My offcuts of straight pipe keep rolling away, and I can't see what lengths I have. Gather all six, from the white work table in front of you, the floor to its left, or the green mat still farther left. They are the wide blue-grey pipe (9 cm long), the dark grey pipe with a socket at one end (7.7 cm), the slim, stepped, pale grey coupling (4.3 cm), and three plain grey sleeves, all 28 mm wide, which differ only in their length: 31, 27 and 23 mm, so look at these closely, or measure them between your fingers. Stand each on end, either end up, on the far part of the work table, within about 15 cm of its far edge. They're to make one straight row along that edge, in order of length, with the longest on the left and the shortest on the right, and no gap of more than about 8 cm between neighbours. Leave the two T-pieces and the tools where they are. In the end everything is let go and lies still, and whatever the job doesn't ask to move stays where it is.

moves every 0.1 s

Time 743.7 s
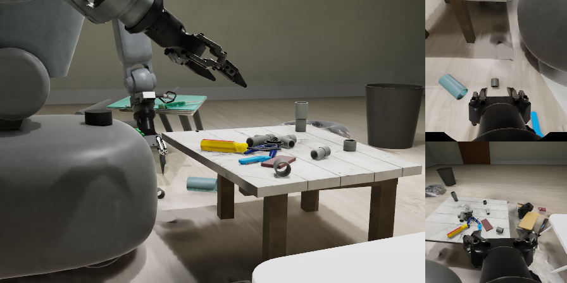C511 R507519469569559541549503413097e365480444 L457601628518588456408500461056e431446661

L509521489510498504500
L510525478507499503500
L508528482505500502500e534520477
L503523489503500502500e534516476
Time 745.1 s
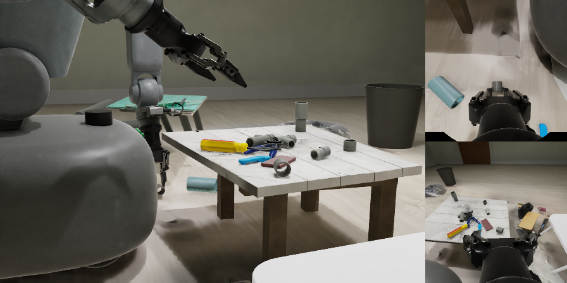C511 R507519469569559541549503413097e365480444 L461610622515593466408500460028e447450651

L500477499e506477503
L500486499e507486499
L499495498
hold
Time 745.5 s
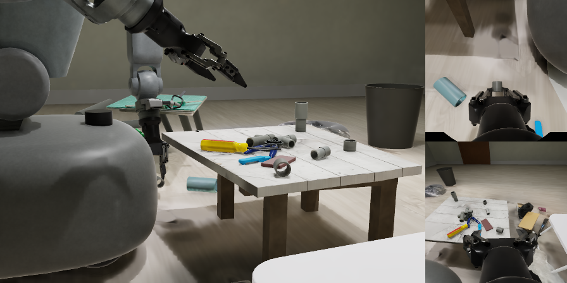C511 R507519469569559541549503413097e365480444 L461606622515593466409500460028e449444652

hold
L502499499
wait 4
L507484497500502499500
L514469494501503498500
L525453490503510491500
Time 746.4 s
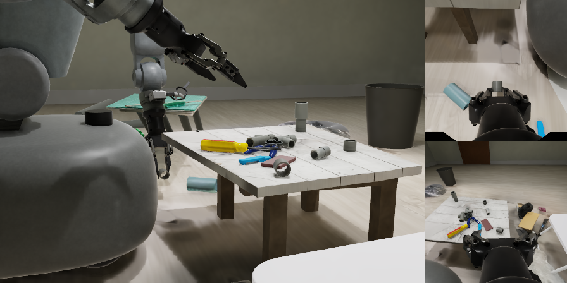C511 R507519469569559541549503413097e365480444 L466597620518593467407505465028e450436652

L528445485504517486500
L530445482506521483500
L530448482508524481500e495458501
L530450478510526480500e495462499
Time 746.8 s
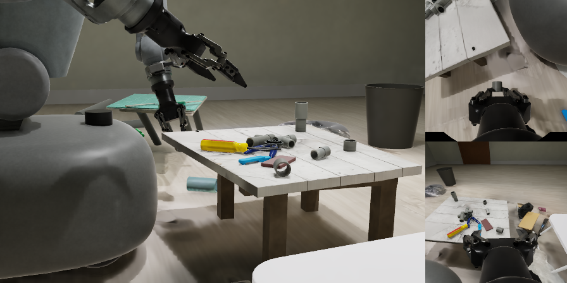C511 R507519469569559541549503413097e365480444 L480575614531590469406533499028e451418652

L533451479511525480500
L536456474512525481500
L539459474513524480500
L541467469514524480500e515484482
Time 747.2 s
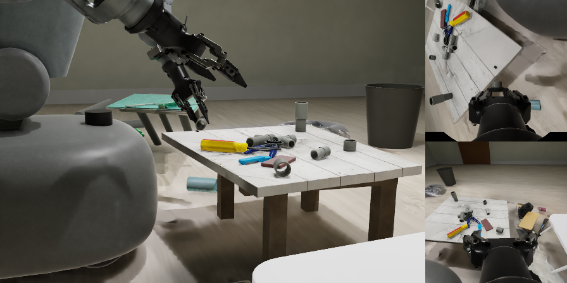C511 R507519469569559541549503413097e365480444 L495559606545584471423553534028e454406647

L544473467514524480500e519491480
L548481462514523480500
L550487462515523480500
L549495460515523480500
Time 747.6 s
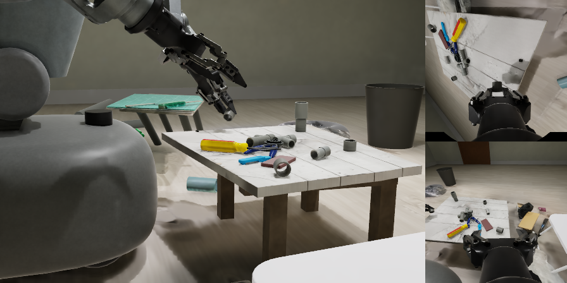C511 R507519469569559541549503413097e365480444 L517549589561574470464559572028e466406634

L552499462516522478500e530522467
L551502461516521478500e527528468
L552502462516519478500
L554500462517518477500
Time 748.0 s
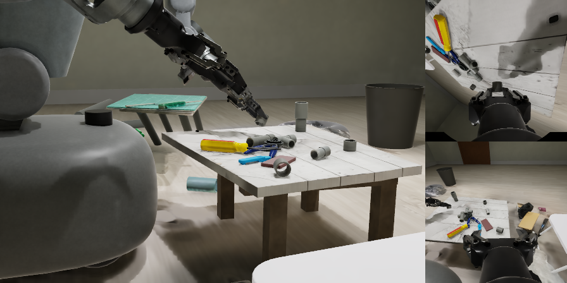C511 R507519469569559541549503413097e365480444 L535550572571561464507545589028e474418625

L559497467517515475500
L564495465519515473500e498555502
L565495464520514473500e508548482
L560500466515509480500
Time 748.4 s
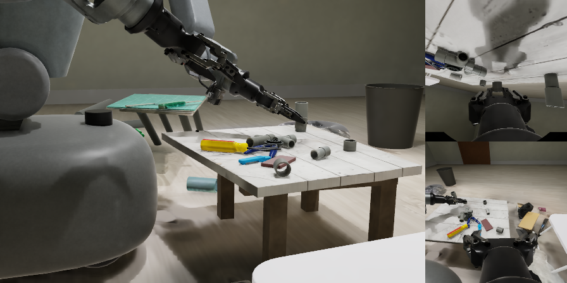C511 R507519469569559541549503413097e365480444 L558549556581544461538512592028e474437625

L557502467511506485500
L543510477507503491500
L530519487503500496500e495539489
L515521497e488536503
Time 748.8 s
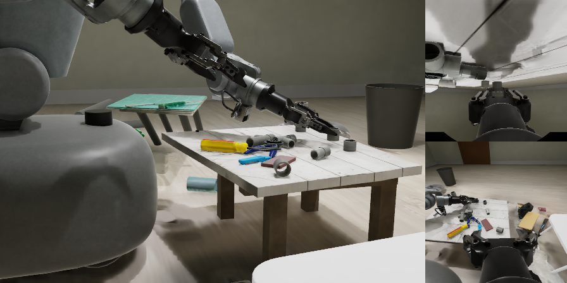C511 R507519469569559541549503413097e365480444 L572554545583538459544500590028e477449614

L508514505
L504506506
L502502503
L500502502
